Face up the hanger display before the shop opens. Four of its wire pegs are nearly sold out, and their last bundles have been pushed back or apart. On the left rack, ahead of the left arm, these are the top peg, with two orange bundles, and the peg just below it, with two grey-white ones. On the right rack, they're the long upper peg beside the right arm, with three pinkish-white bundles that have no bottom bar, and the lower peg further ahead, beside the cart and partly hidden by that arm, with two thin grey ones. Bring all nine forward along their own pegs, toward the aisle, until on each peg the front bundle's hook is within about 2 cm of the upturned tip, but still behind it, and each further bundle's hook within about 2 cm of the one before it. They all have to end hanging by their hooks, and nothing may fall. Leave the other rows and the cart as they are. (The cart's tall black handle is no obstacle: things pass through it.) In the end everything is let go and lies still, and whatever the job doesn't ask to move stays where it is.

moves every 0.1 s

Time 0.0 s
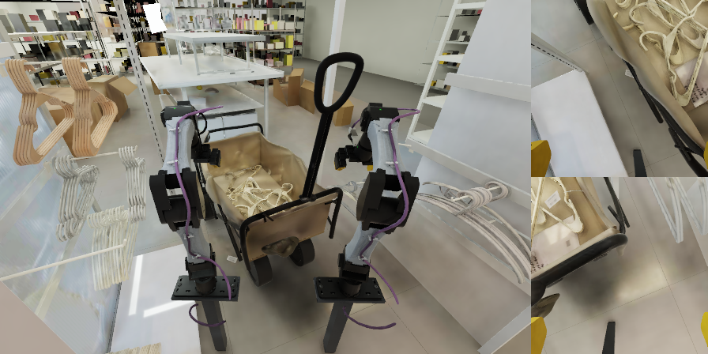C533 R575608427501589546600500498093 L439607431502588547600500495093

R508502510502505502492 L490496489504497505495
R515505519504511504492 L481492478507495511495
R516505522505512505495 L479489475509495512500
R519507526506515507500 L474481471512494516500
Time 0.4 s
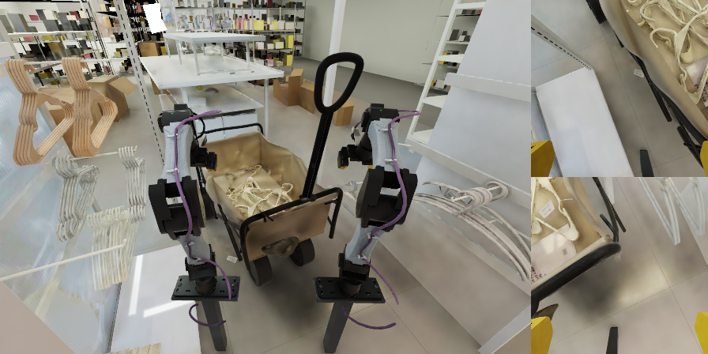C533 R579610431503588547600501491085 L435606425495586551600506499089

R520506529508516508500 L471481471513493518500
R516504526508514507500 L474486477510494516500
R516504528508515508500 L472485476511494517500
R517504530509516509500 L470483475511493518500
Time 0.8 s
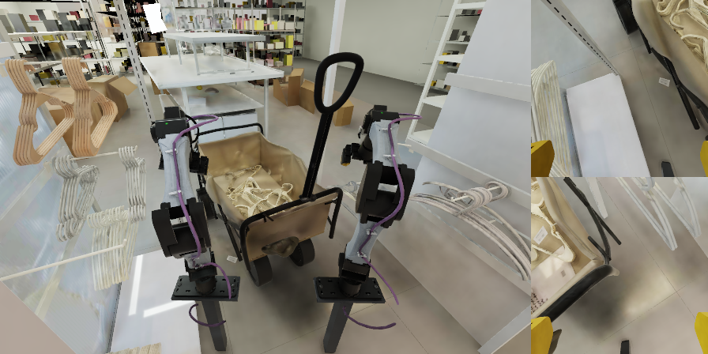C533 R584612438506586551597507477085 L428603416480579558598520507089

R516504526508515508500 L473485479510494516500
R518505528509516509500 L473480477511494518500
R518505530510517509500 L472479476512495520500
R516503526509515508500 L476483481510496517500
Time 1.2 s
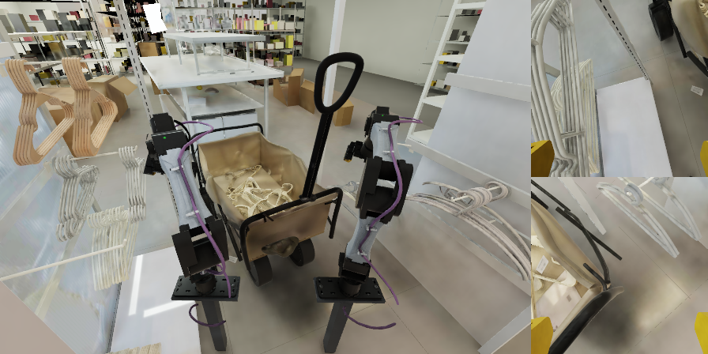C533 R590614445509583555592515463085 L419600406462569561592534520089

R518504528509516509500 L477478481511497519500
R521504530510518509500 L478474482512498521500
R517503524508515507500 L483479489510500517500
R519504527509516508500 L486477492510502518500
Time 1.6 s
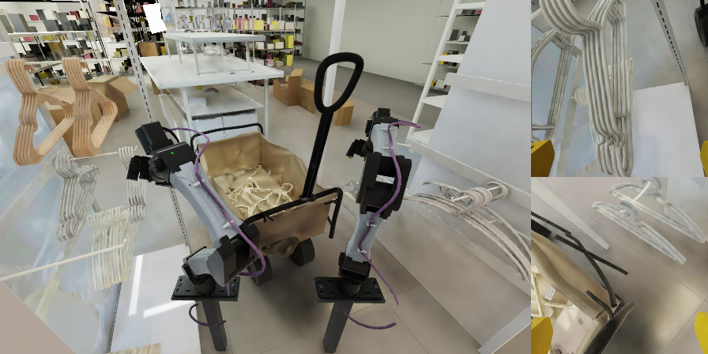C533 R594616452512580559584523451085 L412596397445557561583546532089

R522504529509518508500 L487473494511504520500
R528506534510522509500 L481468488512501523500
R531507537511523509500 L482462488512501527500
R534504539513525508500 L483459494511504530500
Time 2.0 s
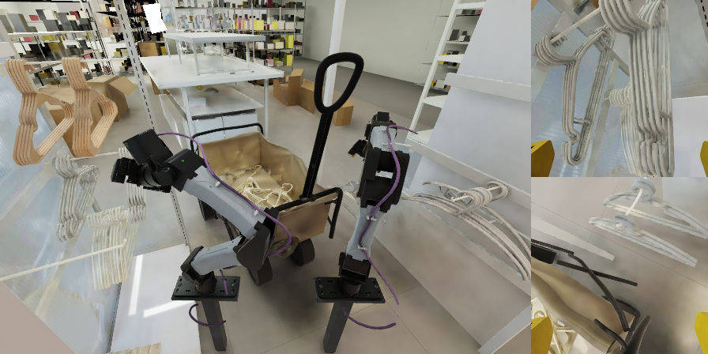C533 R600621461515579560572533439085 L403591390430541558570556544089

R535500541514525507500 L483457498510506531500
R528494531513519504500 L491463503507507525500
R529494531513519504500 L489463503504508525500
R531496532513519504500 L486464501502508526500
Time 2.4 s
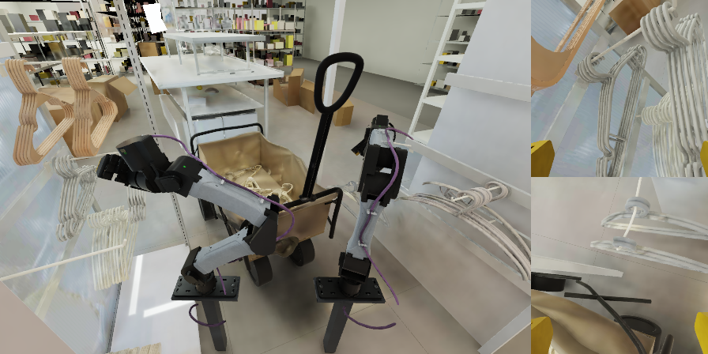C533 R607625470521575562557542430085 L397585387423523559557566549089

R529497530511517503500 L486469497501506524500
R531504532510517503500 L484472498499506523500
R532505532510517503500 L483473500497508522500
R533504533511517503500 L480476499497507521500
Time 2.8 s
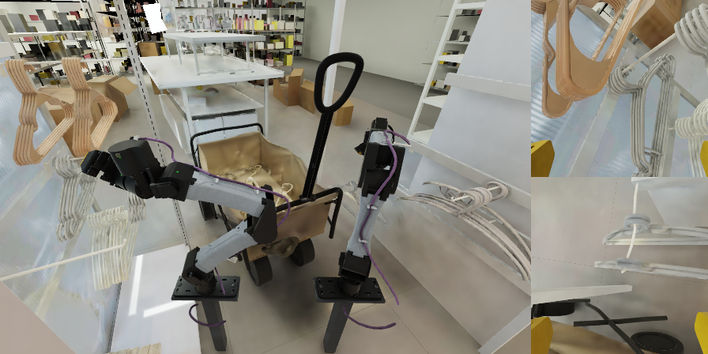C533 R613630478527573563544548425085 L390580384420509560545575548089

R534508533511517502500 L477479497496506520500
R534511533510516502500 L478479497495506520500
R532510532510514501500 L480478496494506520500
R532513531509512500500 L479479495493506521500
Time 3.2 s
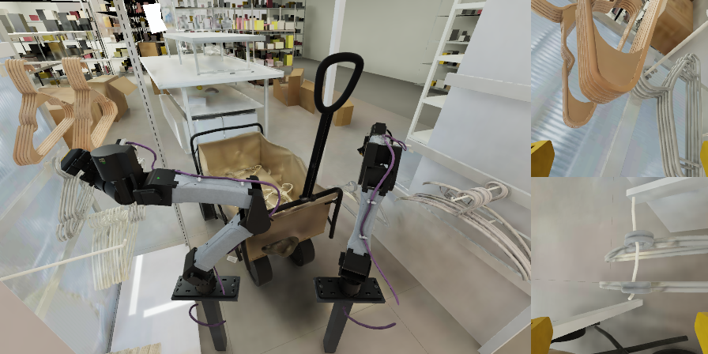C533 R620638487532571562533553422085 L381577381421500561535582545089

R532516529508511499500 L477481495491506521500
R531516528508510498500 L479483496491506520500
R530519527507508497500 L477483495490506521500
R529522526506506497500 L476483494489506522500
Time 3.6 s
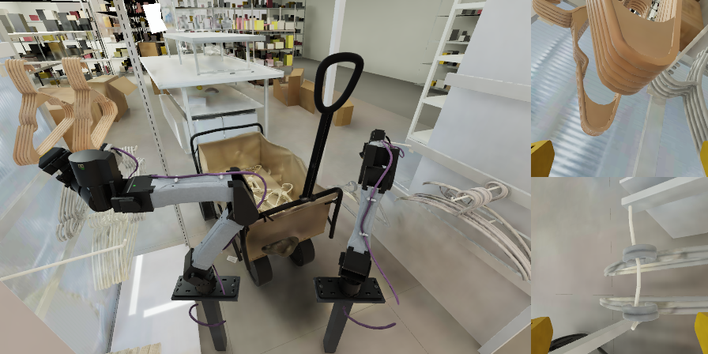C533 R626646493535570562528555421085 L372575379423495564526589539089

R528520524506505497500 L477484494489505521500
R528522524506505496500 L476482494489505522500
R527521524506505496500 L478479494488505523500
R526519524506504496500 L480474494488505523500
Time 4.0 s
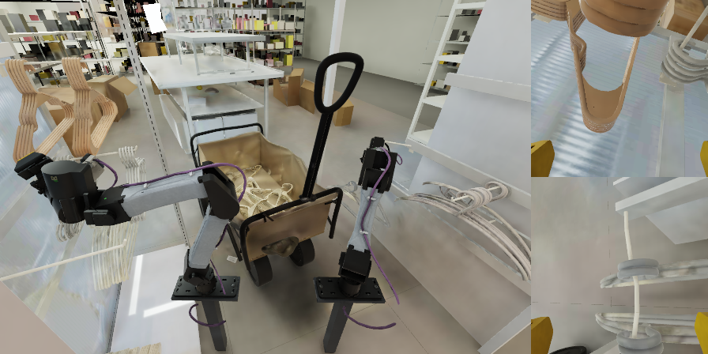C533 R632657500537569562527556422085 L359577375427490568515594530089

R521511518505503496500 L489473496490504520500
R520508515505503497500 L493474498491504518500
R519505513505503496500 L495477498492503516500
R519505514505503496500 L492480497493503515500
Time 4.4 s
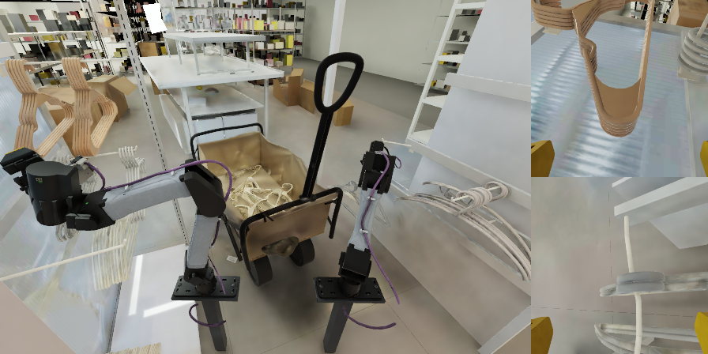C533 R635662504539567563527557422085 L354574374431485571503597523089

R517508512504503497500 L492484496494502512500
R516508510503503497500 L494485496495502511500
R515505509503503497500 L496485497495501510500
R515504508503503497500 L496485497495501509500
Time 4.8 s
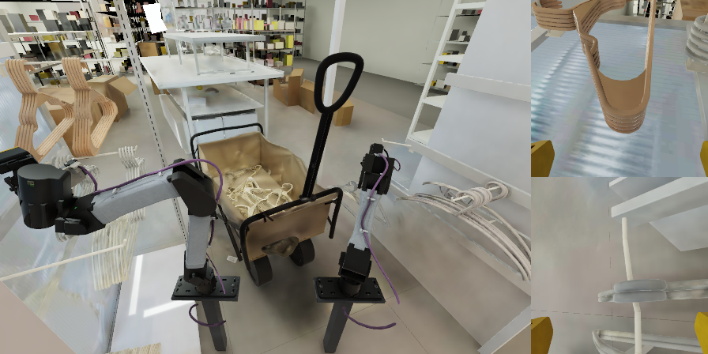C533 R636666506539567563527557423085 L351573373433483572497598520089

R515503508503503497500 L496486497495501508500
R515504508503503497500 L495487497496501507500
R514504507502503498500 L496489497497501506500
R512502505502503498500 L498490497497501505500
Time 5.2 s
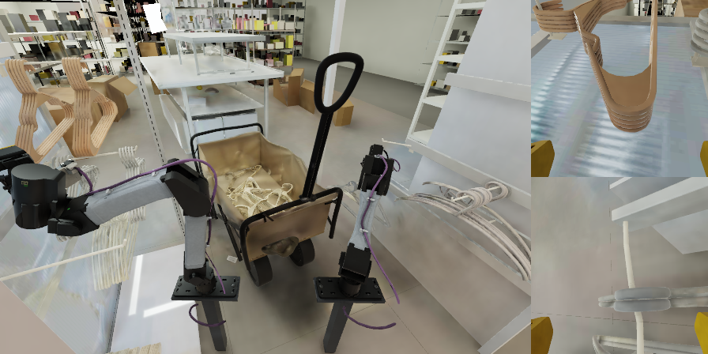C533 R638667508540566563527558423085 L349572373435482574493598517089

R511500503502502498500 L500491498498500504500
R510500502502502498500 L501490498498500504500
R510500502502502498500 L501490498498500503500
R509500502502502498500 L501491498498500503500
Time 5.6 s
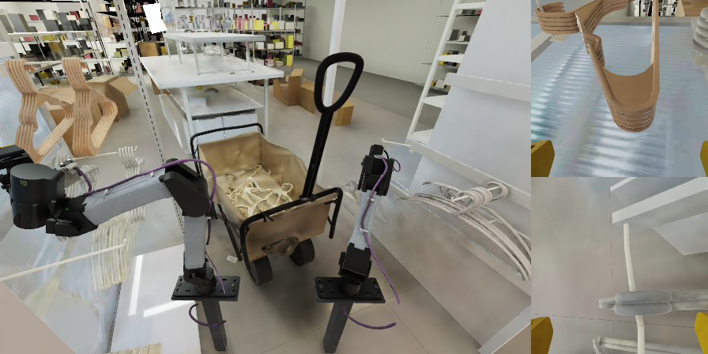C533 R639667508541566564526558423085 L349571372435482574491598516089

R508500502501502498500 L500493498
R506499502 L499498499
R503499502
hold
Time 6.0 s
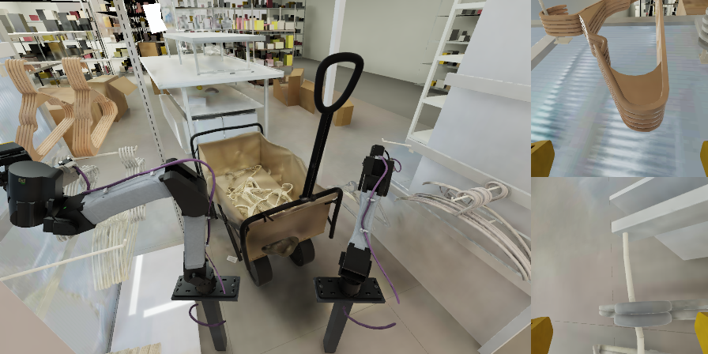C533 R640667509543564563526558423085 L349569372436481574489598515089

hold
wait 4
R499511504 L496501508501504500500
R499522509 L491501517502509500500
R499530511 L489501524502512500500
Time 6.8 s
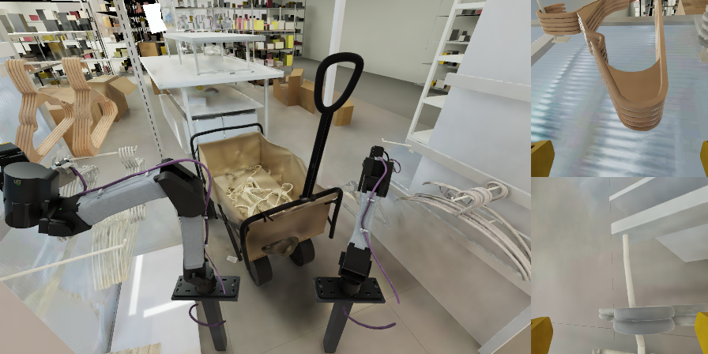C533 R641671510543564564526559423085 L346570373438481576490598516089

R498531510 L492499527502512501500
R497524509 L498496525502511502500
R498509508 L503493518502508503500
R498503508 L502494515502507503500
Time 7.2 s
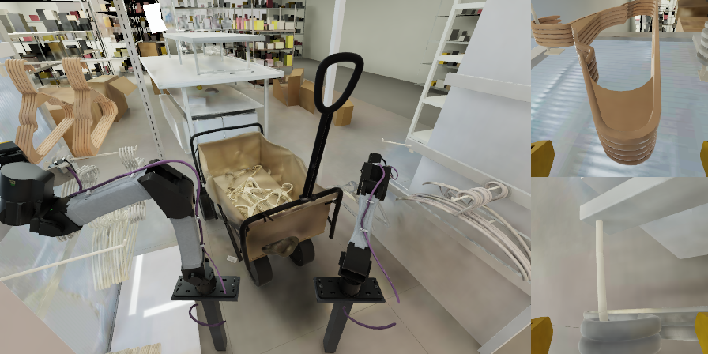C533 R642680511543566562525557422085 L344571378444481581491598518089

R497502508 L501495515501507502500
R497505508 L500495515501507501500
R495509507 L501496515501507501500
R495511506 L501497514502506501500
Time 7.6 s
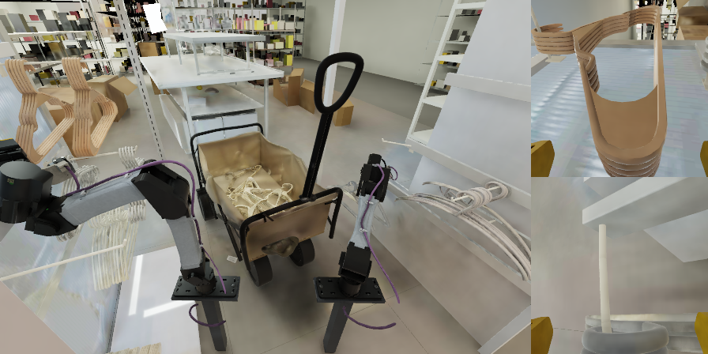C533 R643681513544564563526558423085 L343570381449479583491598518089

R494509506 L501498514502506500500
R494508507 L500499514502506500500
R493505506 L501498511501505500500
R493502505 L502498509501504500500
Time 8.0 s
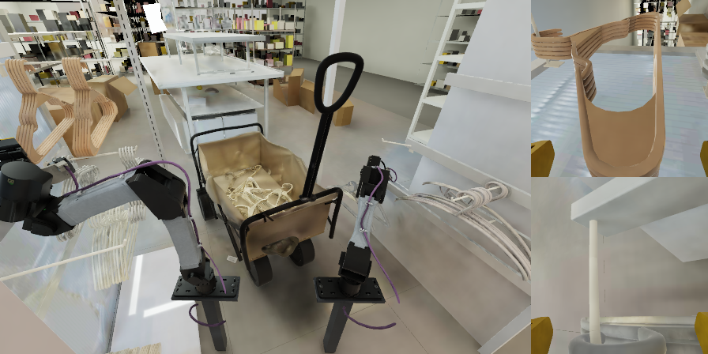C533 R643684513544565562526558422085 L342570383452479585491598519089

R492500504 L503498507
R492499504 L503498507
R493500504 L503498507
R493500504 L502498507
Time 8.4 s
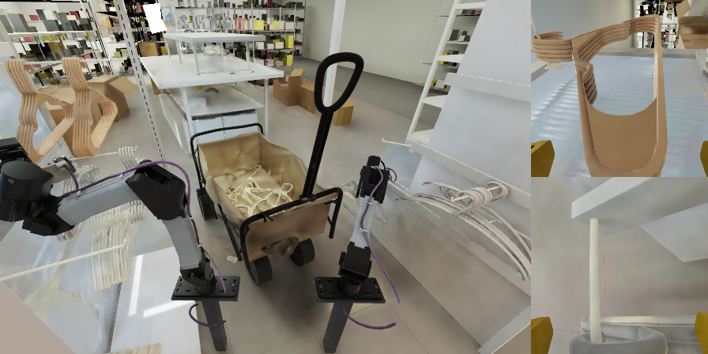C533 R643684514544565563526558422085 L342570383452479585491598519089

R493500503 L502499505
R495500502 L501499503
hold
hold
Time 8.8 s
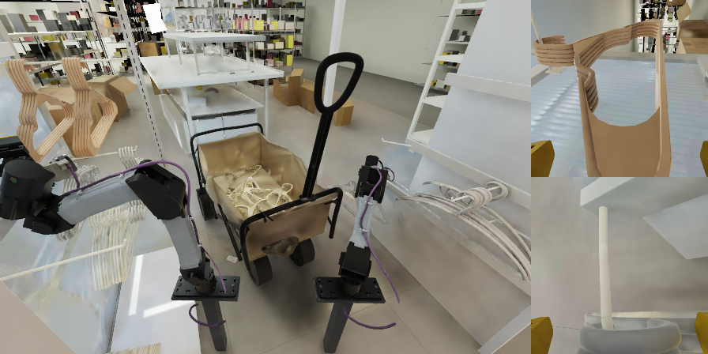C533 R641684515543564563526558423085 L343570385454478586491598520089

R502501498
R502501498
R502501498
R501501498
hold
R500501499500500501460 L499501500500499500460
R500501499500500501460 L499501500500499500460
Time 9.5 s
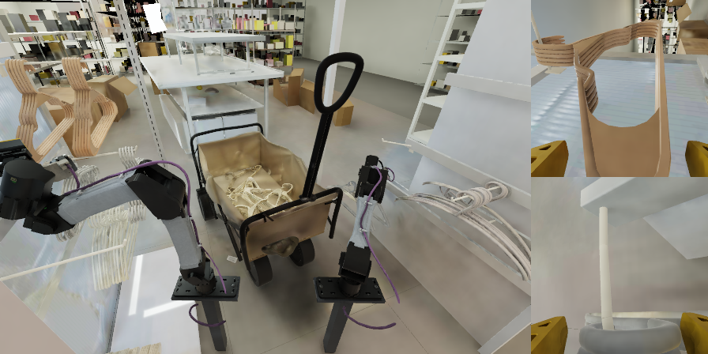C533 R641684515543564563526558423060 L343570385454478586492598520060

R500501499500500501478 L499501499500499500460
R499501499500500501492 L499501499500499500480
R498502499499499501494 L499501499500499500483
R498502499499499500495 L499501499500499500483
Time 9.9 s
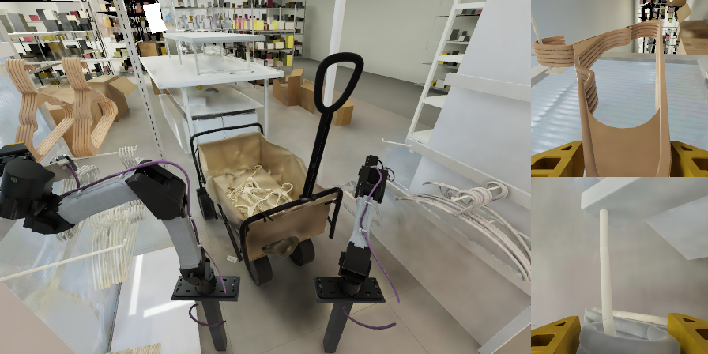C533 R641684515544564564526559423050 L343570385454478586491598520047

R498502499499499500495 L499501499500499500484
R498502499499499501505
R499502499
R498502499
R498502499
R498502499
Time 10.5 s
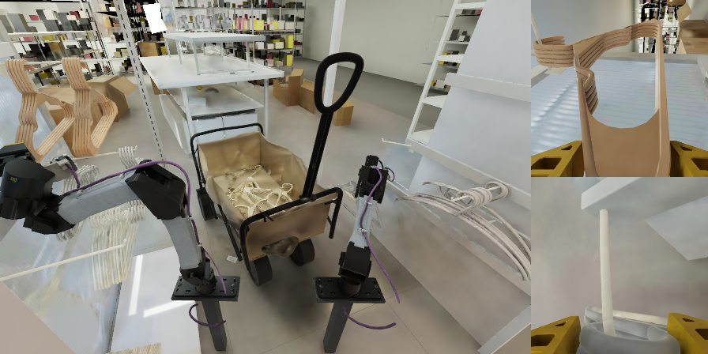C533 R641684515544564564526559423050 L343570385454478586491598520047

R499501499
R499502499
R499501499
R499501499
R499501499
R499501499
R499501499
R498501499
hold
